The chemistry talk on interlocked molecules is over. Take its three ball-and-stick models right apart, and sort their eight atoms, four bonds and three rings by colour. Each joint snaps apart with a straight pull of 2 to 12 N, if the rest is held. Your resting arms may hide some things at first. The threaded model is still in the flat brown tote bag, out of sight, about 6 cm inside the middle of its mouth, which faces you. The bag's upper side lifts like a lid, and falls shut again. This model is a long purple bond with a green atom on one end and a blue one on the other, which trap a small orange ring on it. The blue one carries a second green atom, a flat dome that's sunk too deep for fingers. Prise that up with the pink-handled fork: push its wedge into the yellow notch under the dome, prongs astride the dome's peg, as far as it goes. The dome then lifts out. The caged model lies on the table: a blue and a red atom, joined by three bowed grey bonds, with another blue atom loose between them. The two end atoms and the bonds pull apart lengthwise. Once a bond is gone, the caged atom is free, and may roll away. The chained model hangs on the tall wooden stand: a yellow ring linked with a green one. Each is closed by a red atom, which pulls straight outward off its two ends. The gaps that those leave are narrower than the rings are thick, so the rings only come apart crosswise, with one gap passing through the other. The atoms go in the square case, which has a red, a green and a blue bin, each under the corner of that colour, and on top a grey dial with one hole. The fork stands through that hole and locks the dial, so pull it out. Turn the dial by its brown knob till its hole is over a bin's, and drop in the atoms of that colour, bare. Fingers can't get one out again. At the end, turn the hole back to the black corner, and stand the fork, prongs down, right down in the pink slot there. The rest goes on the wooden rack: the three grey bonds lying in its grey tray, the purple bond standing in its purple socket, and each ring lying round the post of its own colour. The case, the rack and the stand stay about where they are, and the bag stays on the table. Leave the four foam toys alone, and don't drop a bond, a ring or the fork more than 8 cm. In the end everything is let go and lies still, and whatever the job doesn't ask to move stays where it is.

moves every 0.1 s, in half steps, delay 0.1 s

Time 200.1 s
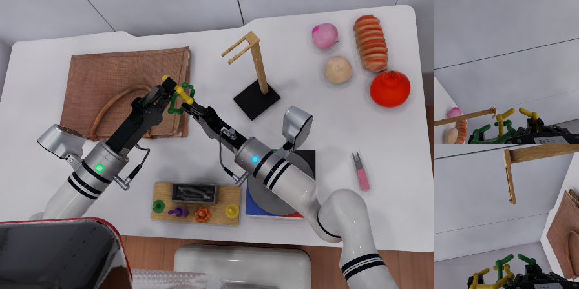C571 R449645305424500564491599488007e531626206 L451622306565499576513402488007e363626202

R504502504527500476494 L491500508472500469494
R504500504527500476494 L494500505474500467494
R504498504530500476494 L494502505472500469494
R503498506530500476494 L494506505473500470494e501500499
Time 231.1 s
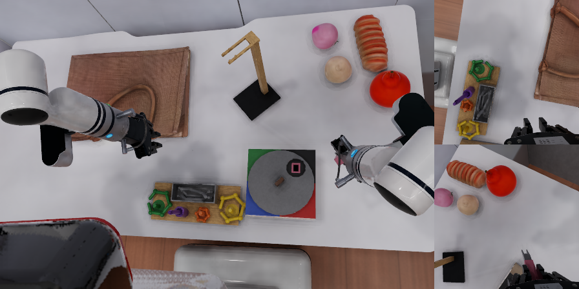C571 R522677284493595529553528420015e564585223 L427665294512599507480495598017e366578275

R463474498480526520490
R462476496482528519490
R462476496482528519490
R459476496480526520490
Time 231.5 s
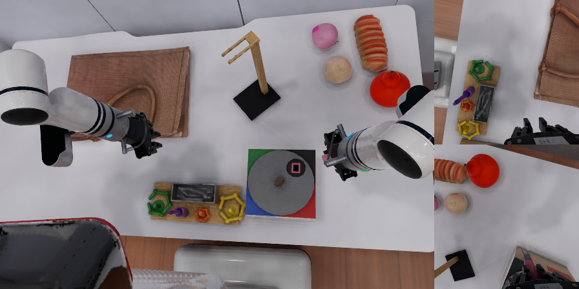C571 R516672283484597518532522408015e563583229 L427665294512599507480495598017e366578275

R459476496480526520490
R459476496480526520490
R459476496480528520490
R459476496482528522490
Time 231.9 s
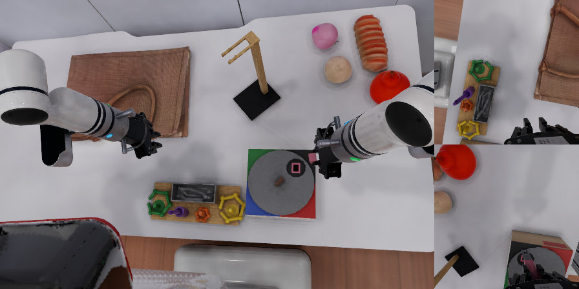C571 R508667281472596507507509401015e562584233 L427665294512599507480495598017e366578275

R470492497489516515490
R483506499494508508490
R490512498496504504490
R492512500497504503490
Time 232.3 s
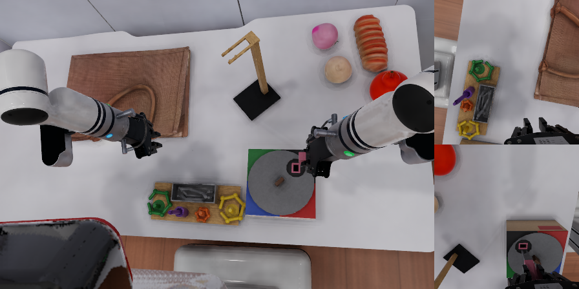C571 R503666281465594503496502400015e561585234 L427665294512599507480495598017e366578275

R490512501498504504490
R490512501498504504490
R493508498
R494504500
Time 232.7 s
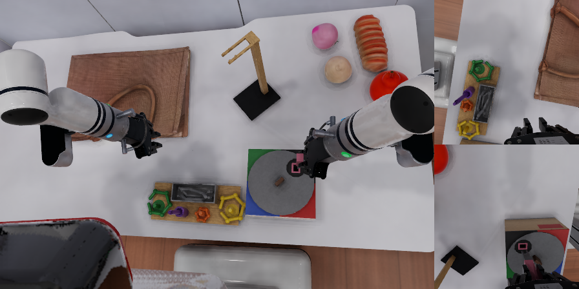C571 R502668281463593503494500400015e560587234 L427665294512599507480495598017e366578275

hold
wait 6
R500504500
R500510500
R500508500
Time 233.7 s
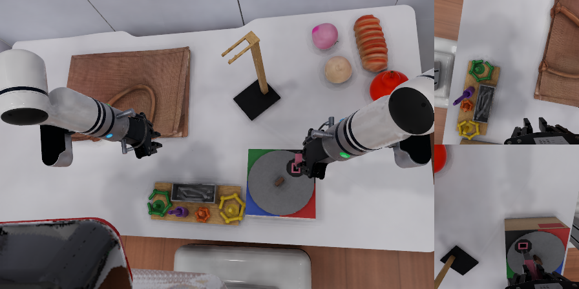C571 R502669281463593503493500400015e560587234 L427665294512599507480495598017e366578275

R499508499
R499510499
R499508499
R500508500
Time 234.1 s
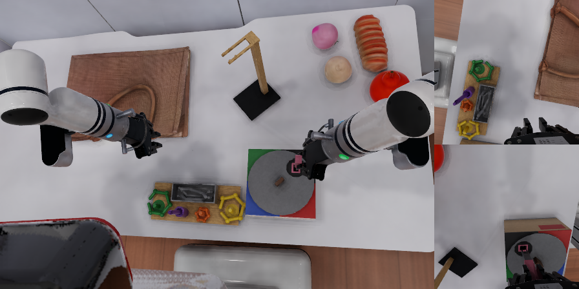C571 R502671281463593503493500400015e560589234 L427665294512599507480495598017e366578275

R500510500
R500510500
R499510501
R497512500
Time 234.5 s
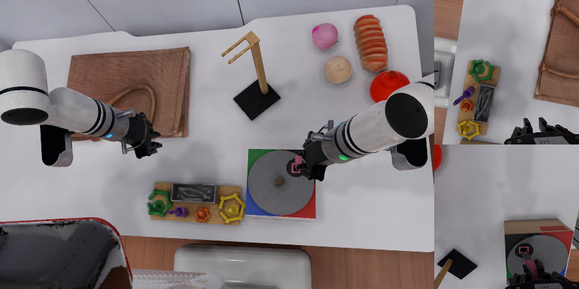C571 R502673281463593503493500400015e560589234 L427665294512599507480495598017e366578275

R499512499
R499512499
R497512500
R496510501
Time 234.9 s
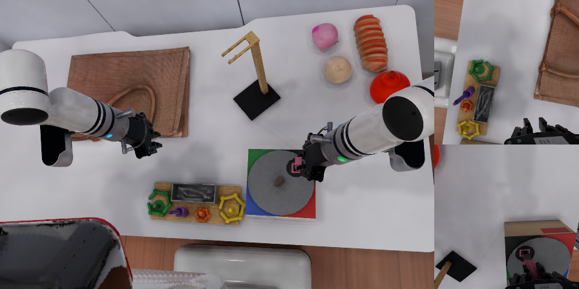C571 R501675281463593503493500400015e559591234 L427665294512599507480495598017e366578275

R497510500
R497512500
R497512500
R497512500
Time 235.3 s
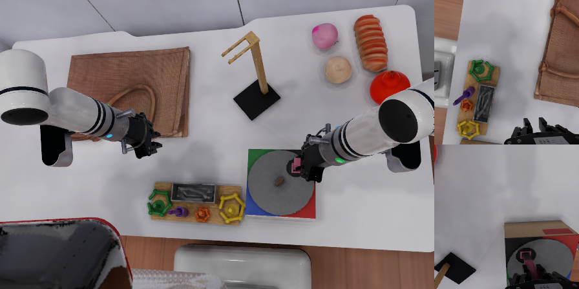C571 R501678281463593503493500400015e558592234 L427665294512599507480495598017e366578275

R500512500
R500512500
R500506500500500500517
R501502499499500499517
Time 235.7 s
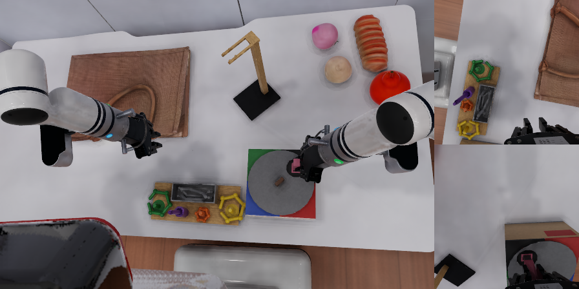C571 R501680281463593503493500400016e558594234 L427665294512599507480495598017e366578275

R500500500500500500515
hold
hold
hold
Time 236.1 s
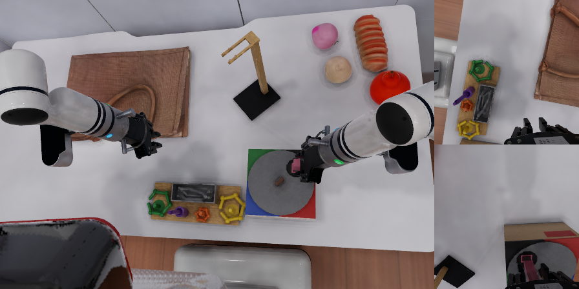C571 R501680281463593503493500400031e558593234 L427665294512599507480495598017e366578275

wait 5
R500472500
R500444500
R524434484499498487500
R546436467498498477500
R549454467500498479500
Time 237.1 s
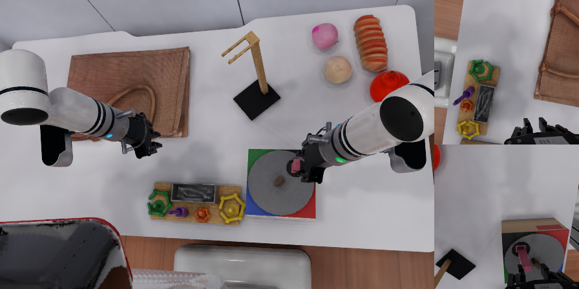C571 R502670278466594502493499400031e560588234 L427665294512599507480495598017e366578275

R541472477500500482500
R531484481498500486500
R523486487501500489500
R519488488500500492500
